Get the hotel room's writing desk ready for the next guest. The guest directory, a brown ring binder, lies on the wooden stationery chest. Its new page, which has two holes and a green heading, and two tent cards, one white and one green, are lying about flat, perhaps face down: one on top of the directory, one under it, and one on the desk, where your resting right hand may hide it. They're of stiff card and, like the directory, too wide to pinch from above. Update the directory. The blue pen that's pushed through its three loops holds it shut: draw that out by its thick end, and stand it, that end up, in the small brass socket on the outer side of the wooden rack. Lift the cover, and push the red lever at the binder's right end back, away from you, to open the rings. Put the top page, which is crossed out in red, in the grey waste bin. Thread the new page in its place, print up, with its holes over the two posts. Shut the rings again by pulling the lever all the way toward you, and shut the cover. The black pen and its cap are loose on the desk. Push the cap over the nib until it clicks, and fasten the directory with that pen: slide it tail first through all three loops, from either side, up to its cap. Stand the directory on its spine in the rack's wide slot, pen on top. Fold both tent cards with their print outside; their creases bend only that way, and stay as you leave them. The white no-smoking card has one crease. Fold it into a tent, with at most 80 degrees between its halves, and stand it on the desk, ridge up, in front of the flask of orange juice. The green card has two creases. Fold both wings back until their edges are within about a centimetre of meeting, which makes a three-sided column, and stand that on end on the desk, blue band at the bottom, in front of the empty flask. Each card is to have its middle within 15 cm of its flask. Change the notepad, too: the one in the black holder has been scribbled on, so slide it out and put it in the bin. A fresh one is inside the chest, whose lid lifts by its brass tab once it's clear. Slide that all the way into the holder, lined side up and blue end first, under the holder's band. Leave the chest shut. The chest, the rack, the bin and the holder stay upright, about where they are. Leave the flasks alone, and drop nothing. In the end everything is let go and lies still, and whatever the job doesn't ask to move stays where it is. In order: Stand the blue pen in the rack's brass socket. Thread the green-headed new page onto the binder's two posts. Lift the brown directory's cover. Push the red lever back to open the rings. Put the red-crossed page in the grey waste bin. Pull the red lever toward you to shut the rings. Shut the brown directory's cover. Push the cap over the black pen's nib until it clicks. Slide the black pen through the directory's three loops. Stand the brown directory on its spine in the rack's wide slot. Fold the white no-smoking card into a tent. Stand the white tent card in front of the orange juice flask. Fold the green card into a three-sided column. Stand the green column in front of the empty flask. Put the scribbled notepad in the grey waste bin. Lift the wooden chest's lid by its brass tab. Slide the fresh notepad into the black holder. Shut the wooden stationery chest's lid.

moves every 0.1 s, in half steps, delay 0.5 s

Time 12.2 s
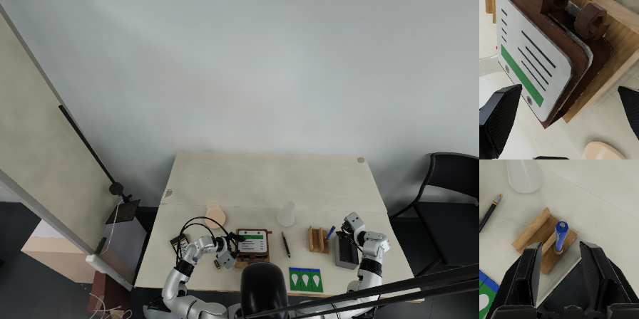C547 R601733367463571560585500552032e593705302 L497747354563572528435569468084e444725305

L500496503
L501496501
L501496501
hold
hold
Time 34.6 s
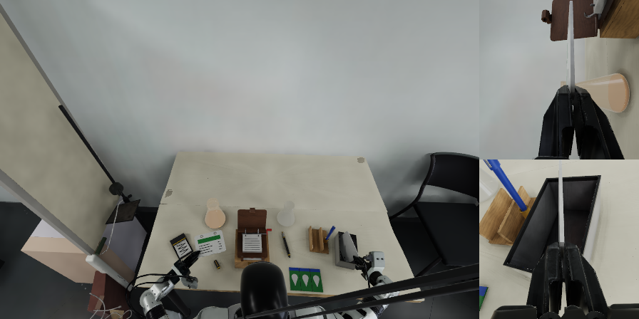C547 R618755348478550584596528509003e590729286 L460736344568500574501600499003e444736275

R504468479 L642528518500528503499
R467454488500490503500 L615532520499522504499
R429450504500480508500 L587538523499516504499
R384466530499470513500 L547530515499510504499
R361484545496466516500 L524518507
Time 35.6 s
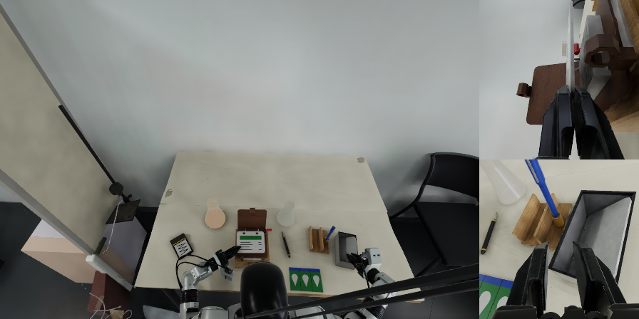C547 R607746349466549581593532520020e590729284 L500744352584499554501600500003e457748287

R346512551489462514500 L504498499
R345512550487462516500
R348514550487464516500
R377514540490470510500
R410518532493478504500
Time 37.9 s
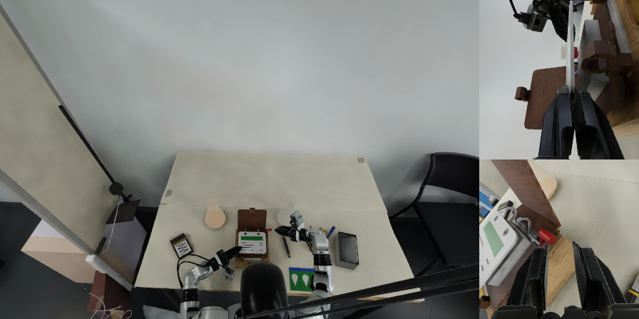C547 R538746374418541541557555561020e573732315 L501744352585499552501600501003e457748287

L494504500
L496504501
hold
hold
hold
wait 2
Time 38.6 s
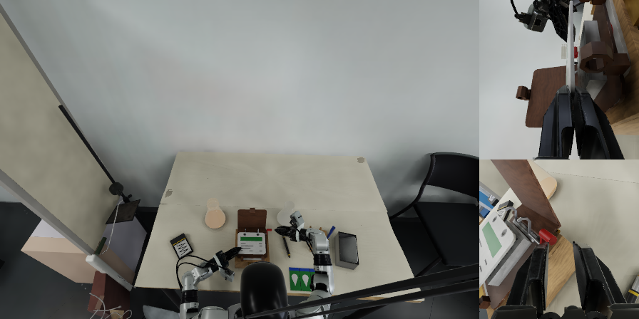C547 R538746374418541541557555561020e573732315 L501744351585499553501600501003e457748286

L497502500
L493502501
L494502500
hold
L500504500
L500508500
L500512500
L501512501
L501510501
L501508501
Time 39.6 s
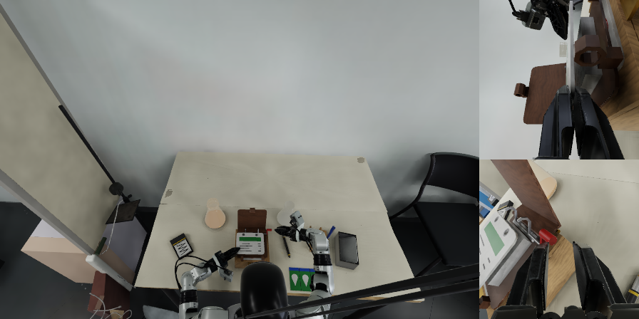C547 R538746374418541541557555561020e573732315 L499745351585500553500600501003e456748286

L501508501
L503508500
L501508501
L503508500
L503506500
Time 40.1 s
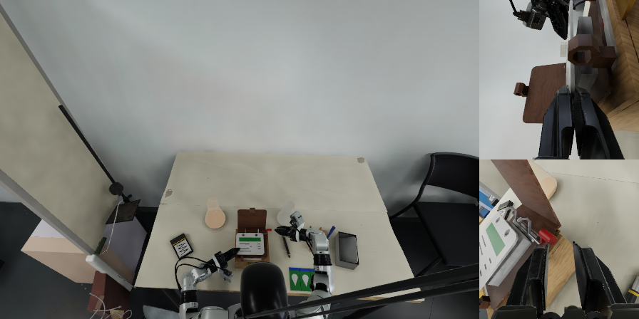C547 R538746374418541541557555561020e573732315 L499746351585498553502600502003e457748286

L501504499
L501504499
L501504499
L501504499
L501504499
L501504499
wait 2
L500490500
L500478500
L500480500
L499484499
L499486499
L499486499
L499486499
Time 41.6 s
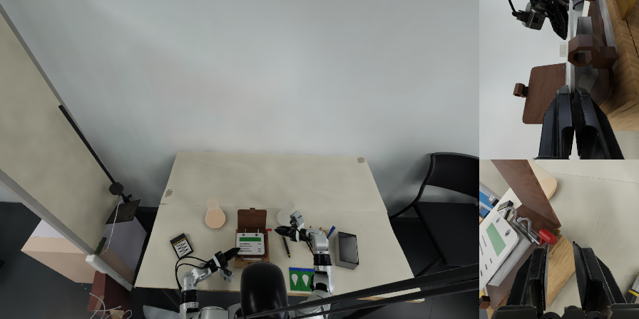C547 R538746374418541541557555561020e573732315 L499746351585499553501600501003e457748286

L497486500
L497488500
L499490501
L500490500
L500492500
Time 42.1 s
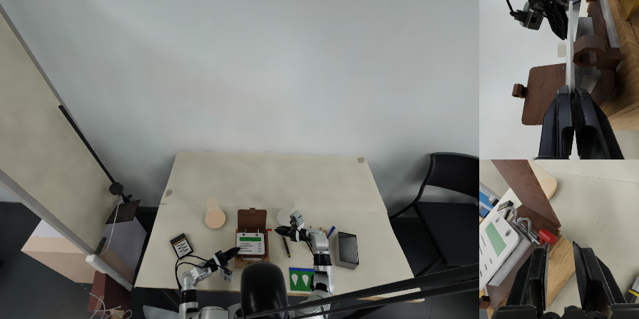C547 R538746374418541541557555561020e573732315 L500746351585501553499600499003e456748286

L500494500
L500494500
L500496503
hold
hold
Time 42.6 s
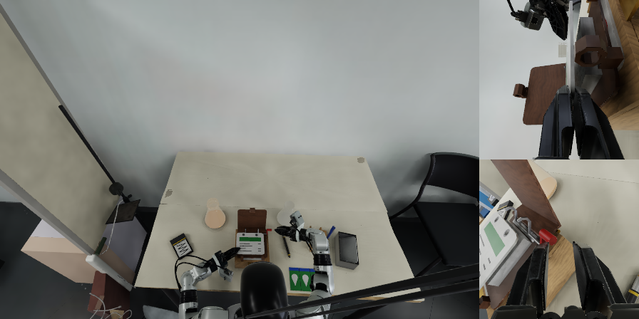C547 R538746374418541541557555561020e573732315 L499745351585501553499600500003e456748286

hold
L509500503
L517502505
L516504504
L510506501
L506506500
L504504499
L504504499
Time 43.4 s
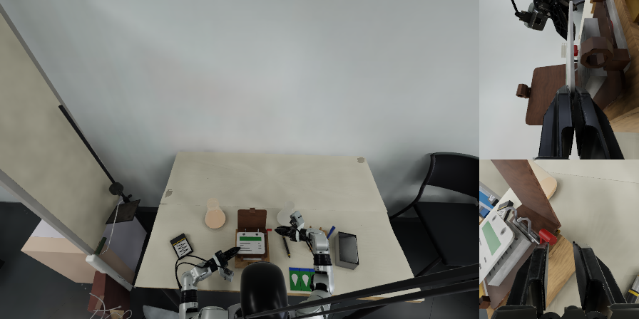C547 R538746374418541541557555561020e573732315 L500744351585498553501600501003e457748286

L504504499
L503504500
hold
hold
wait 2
L500502500499500501499
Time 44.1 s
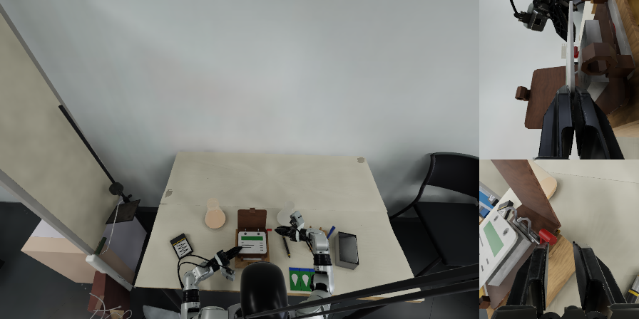C547 R538746374418541541557555561020e573732315 L501744352585499553501600501003e458749287

L499504499
hold
L499502499
L499506499
L499510499
L499514499
L499514499
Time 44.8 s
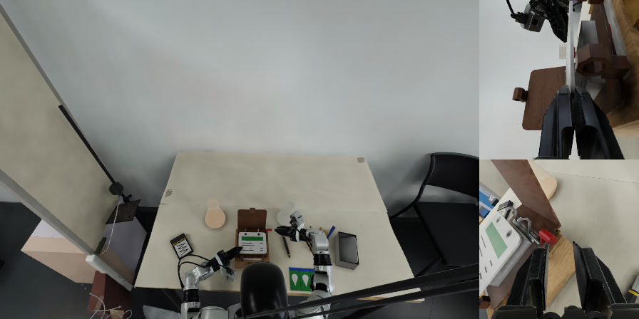C547 R538746374418541541557555561020e573732315 L502745352585500553500600500003e458749287

L499510499
L497504500
L497504500
L497504500
L497504500
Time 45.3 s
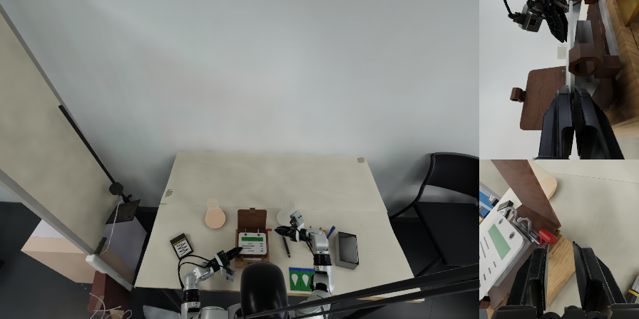C547 R538746374418541541557555561020e573732315 L502747352585500553499600500003e458749287

hold
hold
hold
hold
R500500500500500500507 L500500500499500499514
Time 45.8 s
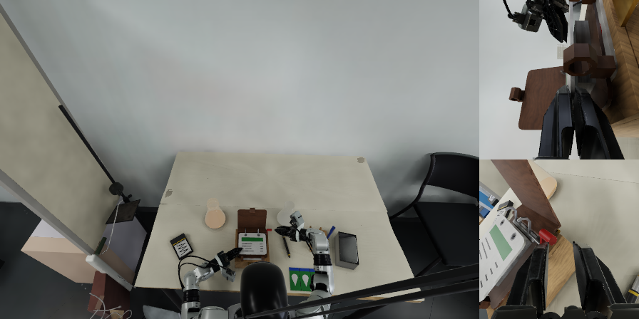C547 R538746374418541541557555561020e573732315 L502747352585500553500600501003e458749287

R499500501500500500507 L500500500499500499510
L500500500499500499506
hold
hold
hold
hold
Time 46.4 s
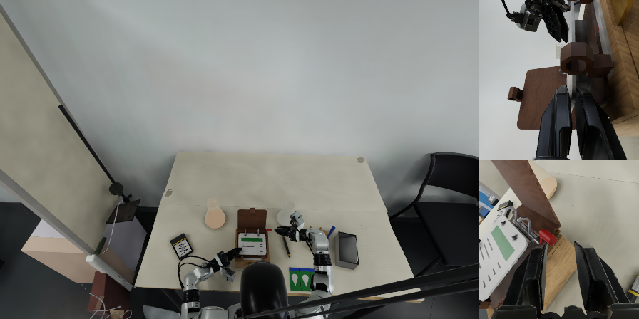C547 R538746374418541541557555561025e573732315 L501747352585500553500600500009e458749287

hold
L494500494
L486500489
R486500497520490491500 L463494478499500504500
R469502495538480481500 L444486468499500504500
R462504496534482485500 L440490478482506521500
R462504499518490493500 L446496492464512537500
R467508502 L453508502451516547500
R470510502 L460516503445516547500
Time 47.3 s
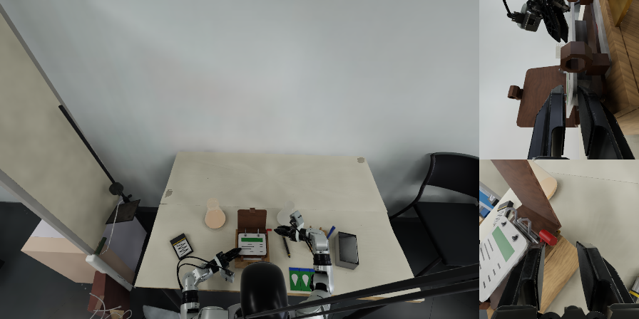C547 R538746374418541541557554561027e573732315 L500748351585501553500600498012e456747286

R479504496 L462530496443514547500
R486496492 L457540486441512549500
R494492486517492491500 L457548478443512550500
R497492483531484485500 L454550475443512553500
R497494483544478478500 L457548484443512553500
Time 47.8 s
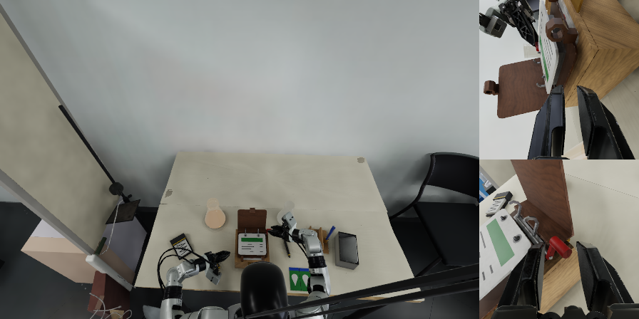C547 R530748374417540540555540573027e571735314 L488750347584536542471593478012e443735287

R497494483546476478500 L459542493441512554500
R497496483548476477500 L463532506443512556500
R498496482546476478500 L465526513441512557500
R498500482548476477500 L469518515454508547500
R498502482548476477500 L466516512465502539500
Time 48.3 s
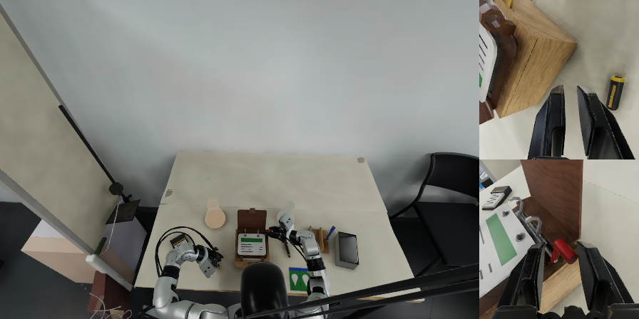C547 R528747373418540541554528579027e571736312 L479758344563577508435558452012e440721300

R497502486531482485500 L470514502479498524500
R497500492515490493500 L480506503492496511500
R514494494 L486498506500494503500
R534492494500500500500 L496492510
R547488495 L499490513506498500500
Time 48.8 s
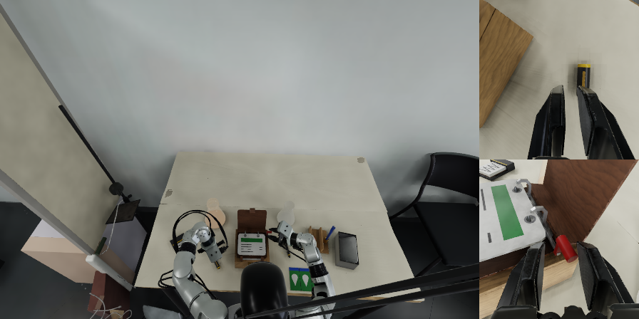C547 R529747370418540542541490590027e575737308 L475763345529590468415509448012e452717319

R549484495496502504500 L499490513506498500500
R534456511497504511500 L499494510
R520432528497506520500 L500496506
R490426574500508540500 Le504486504
R474434609502512555500 Le506486506
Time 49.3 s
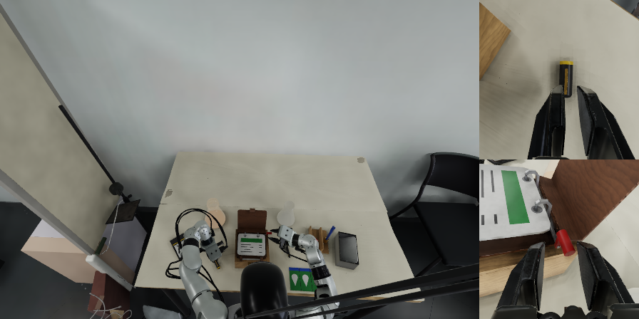C547 R531747368418541541534478591027e576737306 L472765344523589461415499448012e457715323

R481468582500510542500
R500496537496508521500 L497504497
R510506507497504506500
hold
hold
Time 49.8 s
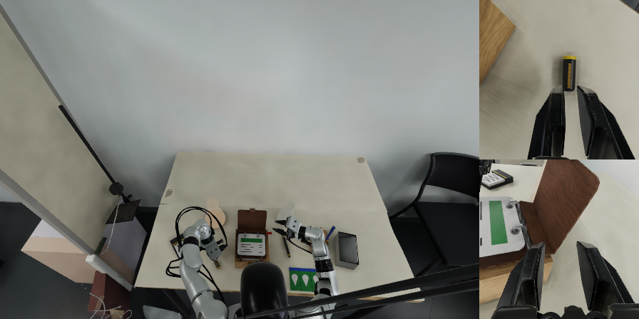C547 R533735376414528543539483590027e576733311 L472764346523590463415500447012e458714323

R501494499
R501494499
hold
hold
hold
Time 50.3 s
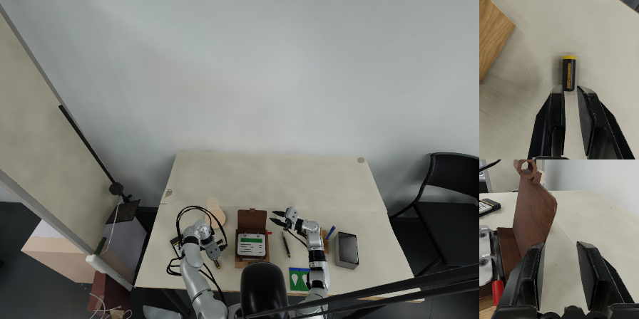C547 R532733384413518546545489589027e570731317 L472765346523590463415500447012e458713324

hold
hold
R490502499499502499495 L503498497514500508523
R483502497499504499495 L503498494528500517523
R475504497 L494506480531502528513
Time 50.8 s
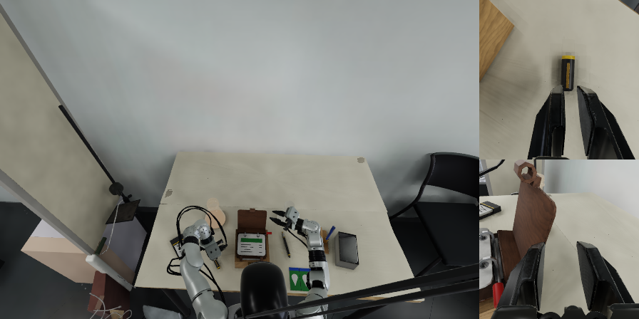C547 R532732384413517546545489589027e570732317 L471764346523590463415499447012e458712323

R470504496500504497500 L504520476529506528500
R465504496501502496500 L504516484519504518500
R460504495503500494500 L503510491509504508500
R470496476520496486500 L503506497
R484488456534494477500
R492484439551490468500
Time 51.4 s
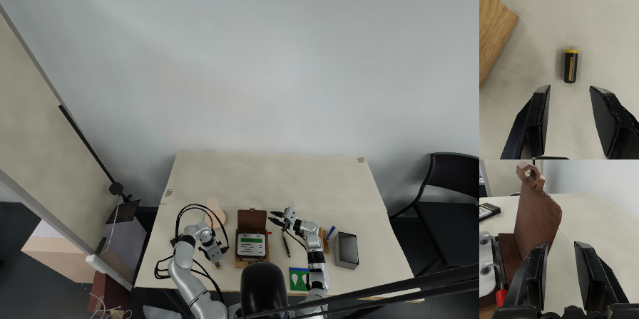C547 R529732383413516547546490588022e570733316 L472762346515597479416501445034e452700319

R491484435559488465500
R491492435565486465500
R492498436566486464500
R492506439567486462500
R494514441567486462500
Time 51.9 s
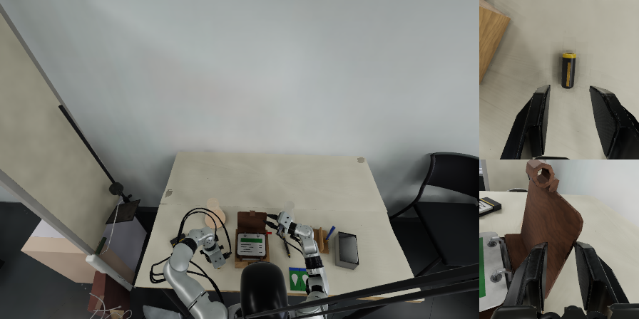C547 R525731378414518548544476587022e570736313 L472764345510598484415500447034e449697317

R494524444566486464500
R495532448566486464500
R495538453563488464500
R495542459560488467500
R498542467552488470500
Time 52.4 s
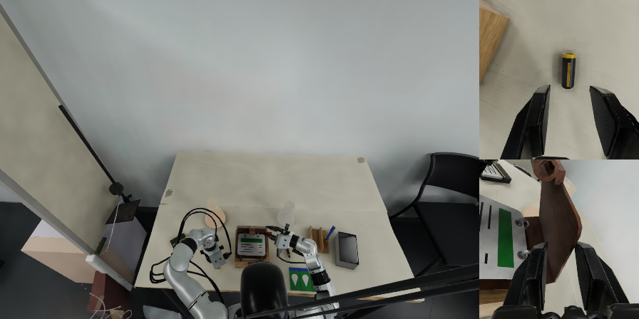C547 R524731365415518549524431568022e576740302 L472764345509598485415500447034e449698317

R500540475546490473500
R503534486531494480500
R504528490520498486500
R518520487511500491500
R531516480508500494500
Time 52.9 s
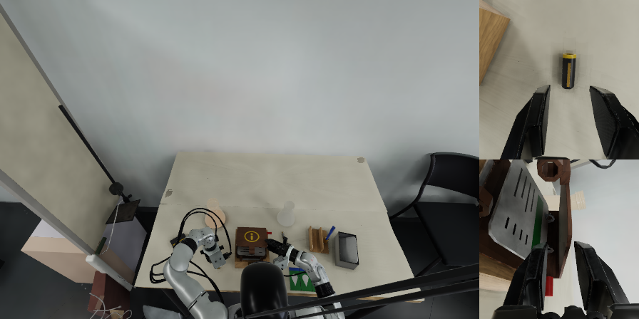C547 R523738354415517549499405530022e579741292 L472764345510598485415500447034e449698317

R539510477508498494500
R541506475508498494500
R527506484
R515506493
R506506500
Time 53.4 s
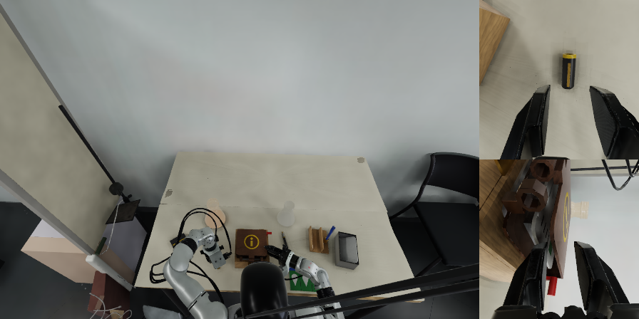C547 R525743351415517549486401510022e579742289 L472764345510598485415500447034e449698317

R504506499
R504508499
R506508500
R503506500
R501504501
